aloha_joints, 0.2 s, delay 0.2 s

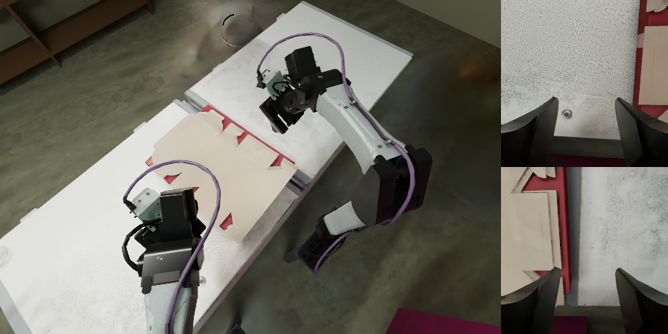R joints -26 87 78 -51 -14 -28, 326 -363 172, 54 1 -84, 8 -100 4, 61. L joints -38 83 74 -54 -26 -35, 287 74 171, 59 9 -80, 8 -100 -6, 62. Camera 90 18 777, 29 -31 -91, -72 -69 0
[-0.670, 1.456, 1.290, -0.935, -0.458, -0.618, 0.71, -0.462, 1.522, 1.365, -0.896, -0.248, -0.485, 0.70]

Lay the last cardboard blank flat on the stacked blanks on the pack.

done
